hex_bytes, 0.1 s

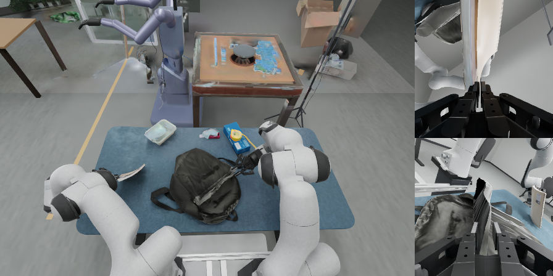R 184 986 555, -83 29 -48, -56 -47 68, 20. L -443 965 497, 96 -27 5, -19 -52 83, 3. Camera 1133, 2 78 62, 100 -3 0

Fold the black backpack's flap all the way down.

7FD7997F87DA807723C2A7F777281E8AD81B890FFF
